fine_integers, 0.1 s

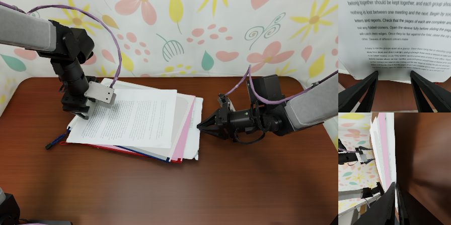R 282 -78 37, 12 85 -51, -9 -50 -86, 4. L 347 267 27, 1 2 -100, -100 6 -1, 63. Camera -13 8 520, 58 2 -81, 3 -100 0
28223,-7773,3748,-20986,1636,-682,365,34748,26687,2737,-21377,22746,133,6318

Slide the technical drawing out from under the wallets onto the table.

26624,-11296,3616,-20831,1305,-391,0,34399,26635,1634,-21471,22890,232,6298
